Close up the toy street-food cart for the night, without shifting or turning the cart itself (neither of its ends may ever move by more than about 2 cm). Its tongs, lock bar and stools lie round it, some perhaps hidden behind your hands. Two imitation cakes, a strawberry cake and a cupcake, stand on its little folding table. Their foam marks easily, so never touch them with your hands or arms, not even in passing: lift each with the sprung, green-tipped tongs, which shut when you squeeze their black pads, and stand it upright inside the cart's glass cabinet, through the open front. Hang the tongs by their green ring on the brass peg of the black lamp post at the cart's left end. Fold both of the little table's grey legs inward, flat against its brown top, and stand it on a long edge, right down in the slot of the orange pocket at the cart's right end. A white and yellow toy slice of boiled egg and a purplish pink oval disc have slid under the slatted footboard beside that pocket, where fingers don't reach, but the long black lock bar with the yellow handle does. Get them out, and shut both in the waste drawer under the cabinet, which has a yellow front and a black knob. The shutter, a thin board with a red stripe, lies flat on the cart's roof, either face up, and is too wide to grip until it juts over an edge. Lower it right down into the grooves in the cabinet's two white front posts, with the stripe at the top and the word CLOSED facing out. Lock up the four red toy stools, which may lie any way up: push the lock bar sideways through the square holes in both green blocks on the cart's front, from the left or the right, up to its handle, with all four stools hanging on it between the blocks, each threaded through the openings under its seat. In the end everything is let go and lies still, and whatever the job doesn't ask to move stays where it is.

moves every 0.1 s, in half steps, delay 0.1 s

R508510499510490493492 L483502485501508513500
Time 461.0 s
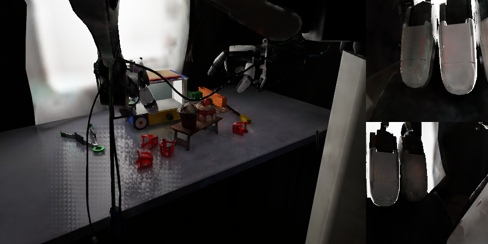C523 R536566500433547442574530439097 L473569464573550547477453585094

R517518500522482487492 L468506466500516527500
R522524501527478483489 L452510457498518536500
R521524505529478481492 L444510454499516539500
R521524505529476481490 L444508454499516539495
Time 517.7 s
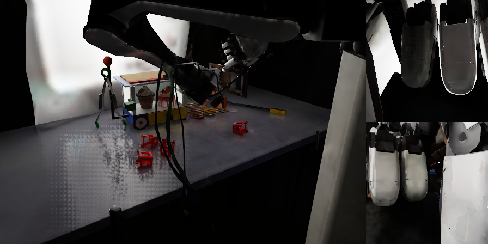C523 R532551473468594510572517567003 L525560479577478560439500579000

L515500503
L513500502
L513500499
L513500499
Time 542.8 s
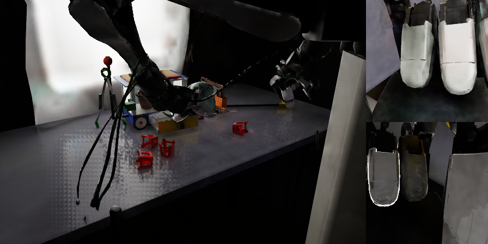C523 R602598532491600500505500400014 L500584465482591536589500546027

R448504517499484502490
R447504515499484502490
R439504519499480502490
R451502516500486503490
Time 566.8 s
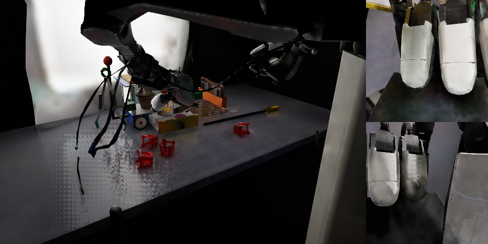C523 R559549501421501561500400501027 L486586477476596511589517543049

L500514500
L499508502500500500517
L502502501500500500517
L502496504503500500514
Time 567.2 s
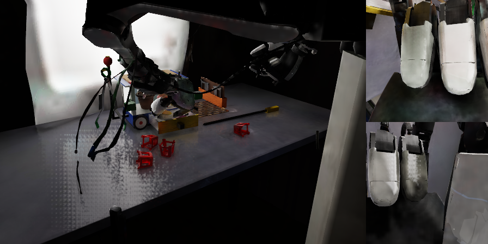C523 R559549501421501561500400501027 L485588477476596511589517543050

L500496503503502500508
L500496500500502500506
L500496500500500500505
L500496503503500500505
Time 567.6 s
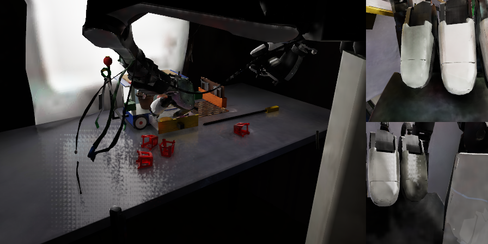C523 R559549501421501561500400501027 L485588477476597511589517543055

L500496503
hold
hold
hold
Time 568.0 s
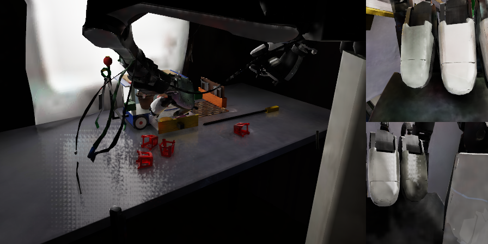C523 R559549501421501561500400501027 L485588478476596512589516543056

hold
L503478492
L508454486
L514448471508506499494
L518456459518510499494
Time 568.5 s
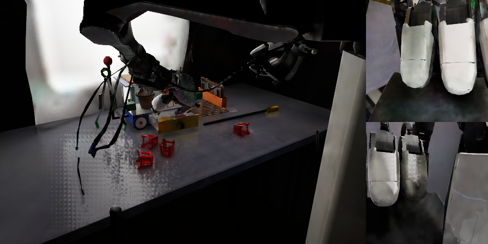C523 R559549501421501561500400501027 L487584476477596513589516542056

L522482437521514498481
L524504423521516498483
L532530426514504495471
L534544440506494492479
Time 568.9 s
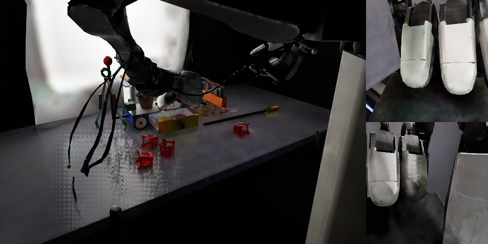C523 R559549501421501561500400501027 L492579468479592533593508536039

L532544456500494493487
L533540472499494494483
L531536485499494494486
L530534490499494494492
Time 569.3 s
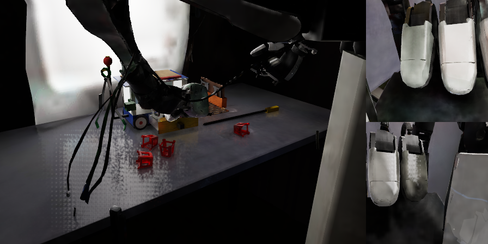C523 R559549501421501561500400501027 L496584462480591536591504541012

L526528492499496494500
L524524491498496496500
L520520493
L519518494500498497500
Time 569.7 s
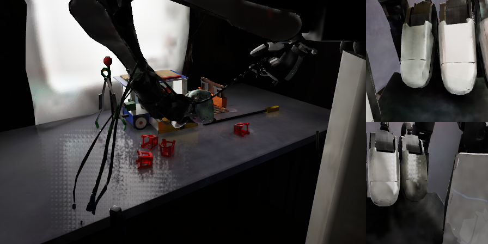C523 R559549501421501561500400501027 L499589461480591536590502544005

L516518495501496496500
L516518495
L515514496
L510506497
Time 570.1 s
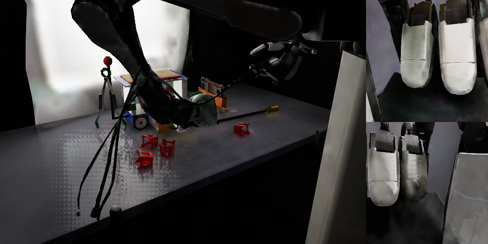C523 R559549501421501561500400501027 L502591461480591536589501546005

L504502498
hold
hold
L495510511
L489520525
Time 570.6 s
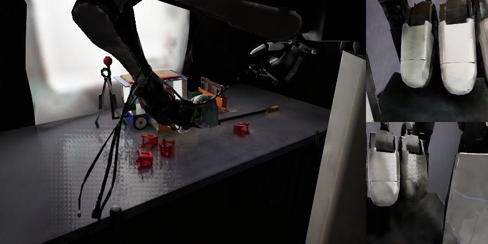C523 R559549501421501561500400501027 L502592460481591536589500546005

L480516540
L476508549
L475500554
L476498557
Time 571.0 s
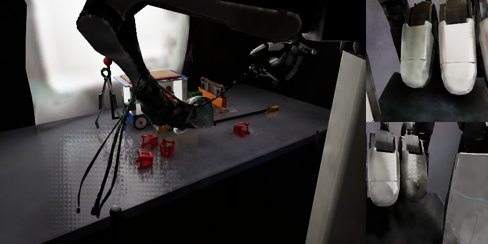C523 R559549501421501561500400501027 L499595466482592535589500546005

L478496553
L481496546
L486496539
L494496525
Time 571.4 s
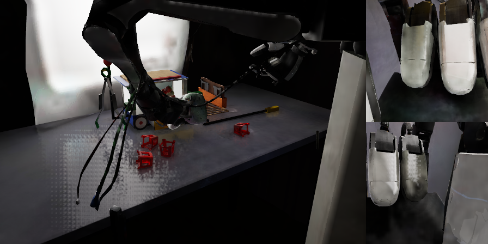C523 R559549501421501561500400501027 L495595474482592535589500546005

L495496521
L496496519
L493496522
L495496521
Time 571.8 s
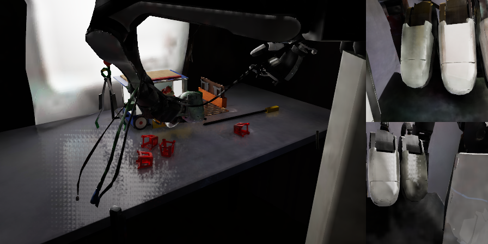C523 R559549501421501561500400501027 L493595477481592535589501546005

L495496521
L496496519
L498496516
L500496510
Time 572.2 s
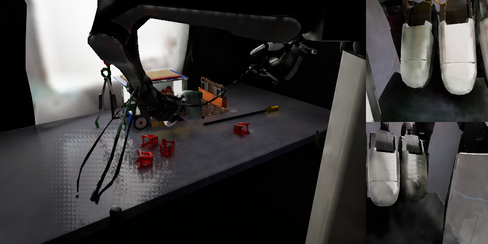C523 R559549501421501561500400501027 L492595480481592535589501546005

L502496507
L502496507
L504496505
L502496504
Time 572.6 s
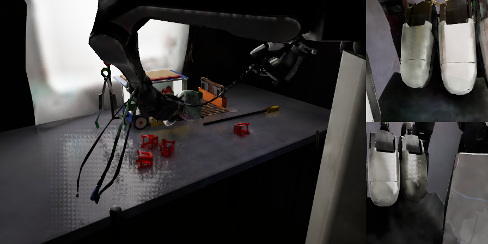C523 R559549501421501561500400501027 L491595481481592535589501546005

L503496502
L503496502
L503498502
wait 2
L499498504
L496498509
L496498512
L496498512
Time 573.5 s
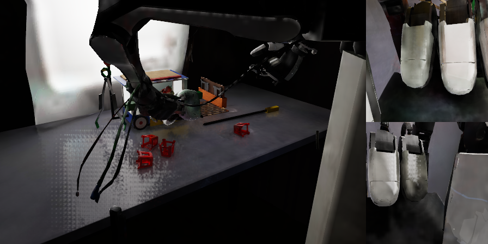C523 R559549501421501561500400501027 L491595482481592535589501546005

L496498512
L496498512
L496500512
L496500512
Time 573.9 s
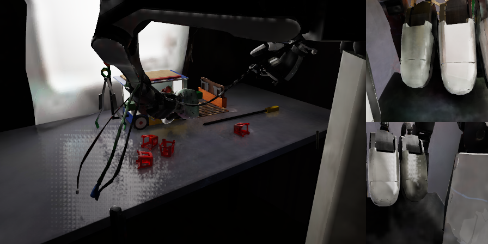C523 R559549501421501561500400501027 L490595484481592535589501546005

L500500507
L502500504
L500500500
hold
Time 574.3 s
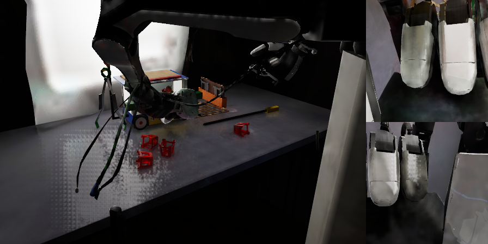C523 R559549501421501561500400501027 L489595484481592535589500546005

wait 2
L510482480
L522466459
L518442461496498492500
L496432472489492487500
L469408505487488481500
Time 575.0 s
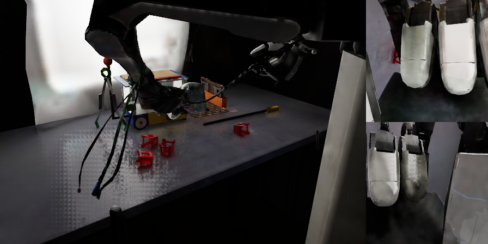C523 R559549501421501561500400501026 L496587480487593535589496545005

L451392526485484477500
L444380543489482477500
L443378547492480477500
L444396553491482476500
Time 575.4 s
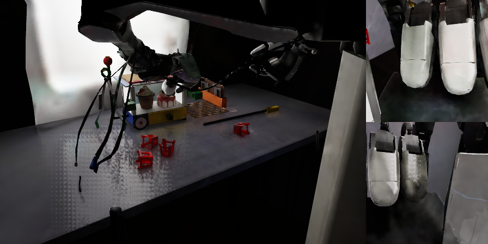C523 R559549501421501561500400501026 L492569484504598521584486553005

L445410559490482473500
L446438560485476479500
L456458557483472485500
L465478558481470489500
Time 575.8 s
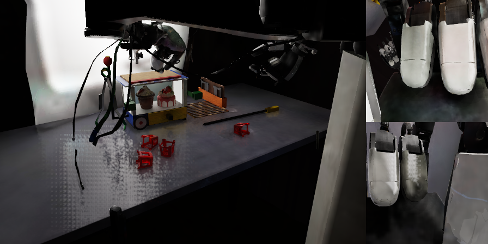C523 R559549501421501561500400501026 L483555492518598512572479566005

L466488560478468489500
L464500563477468491496
L464504566480468490500
L468510564482470491500
